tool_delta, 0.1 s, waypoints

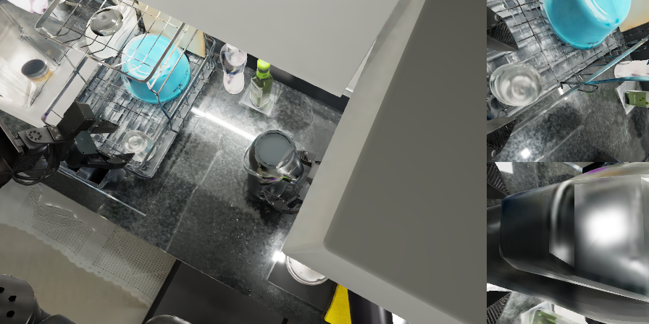R 72 877 204, -69 55 47, 56 -1 83, 103. L -302 885 281, 50 81 32, 53 0 -85, 80. Camera 1012, 0 97 25, 100 0 0

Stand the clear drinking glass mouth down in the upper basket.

R497501499501500501461 L498501517495500505490
